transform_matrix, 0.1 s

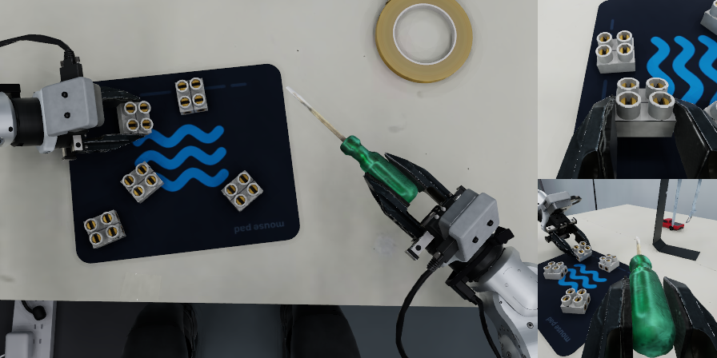R 234 -134 122, 70 71 -5, 71 -70 -1, 23. L 309 127 36, 16 -83 -53, -99 -14 -7, 36. Camera 143 4 728, 14 -4 -99, -1 -100 4
right matrix: 0.044 0.714 0.699 0.234 0.033 -0.700 0.713 -0.134 0.998 -0.008 -0.055 0.122; gripper: 0.023
left matrix: 0.015 -0.988 0.155 0.309 -0.534 -0.139 -0.834 0.127 0.846 -0.070 -0.529 0.036; gripper: 0.036

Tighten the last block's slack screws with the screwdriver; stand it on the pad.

right gripper: 0.000
left matrix: 0.058 -0.987 0.152 0.309 -0.495 -0.160 -0.854 0.127 0.867 -0.026 -0.498 0.029; gripper: 0.000
